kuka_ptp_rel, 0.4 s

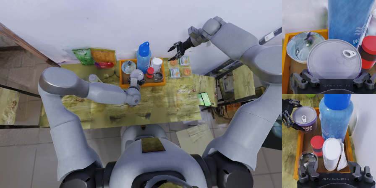R joints -140 -59 66 56 76 6 -63, 613 -205 233, 5 57 -82, 100 -8 0, 69. L joints 156 67 -76 -107 -126 -22 -53, 524 31 100, 70 -13 -71, -18 -98 0, 92. Camera 160 34 957, 25 -3 -97, -8 -100 1

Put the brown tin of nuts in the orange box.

R: GRIP(69.2)
L: PTP_REL {A1 -0.42, A2 2.10, A3 0.45, A4 2.11, A5 -3.02, A6 -0.91, A7 0.20}
L: GRIP(66.4)
